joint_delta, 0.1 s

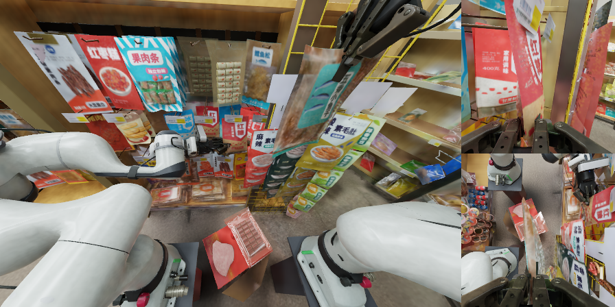R joints 4 -45 9 -110 17 67 -76, 214 -152 1162, -1 17 -99, 100 4 0, 4. L joints -98 -80 95 -154 -52 175 136, 446 29 794, 26 -96 -11, -96 -27 12, 15. Camera -61 72 1217, 72 -6 -70, -5 -100 3

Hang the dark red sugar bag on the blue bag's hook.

R500500500500500500500496 L485530508524503466476485
